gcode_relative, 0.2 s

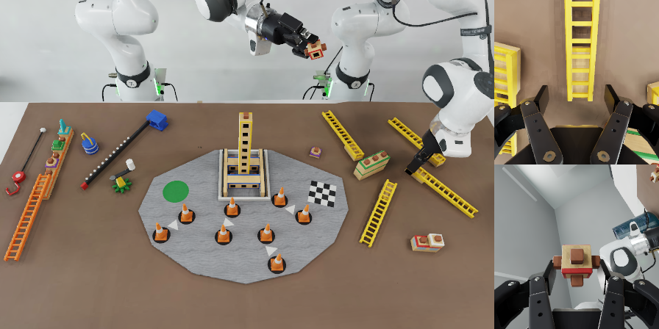R 302 166 357, 75 64 13, -22 43 -88, 53. L 432 516 29, -6 -5 -100, 67 -74 0, 72. Camera 1055 -45 890, -59 4 -81, 3 100 3

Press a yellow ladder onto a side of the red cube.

T1 G91 G1 X0.0 Y0.0 Z0.0 A0.0 B0.0 C0.0 S14.3
T2 G91 G1 X0.0 Y0.0 Z0.4 A-0.2 B0.0 C0.0 S43.2
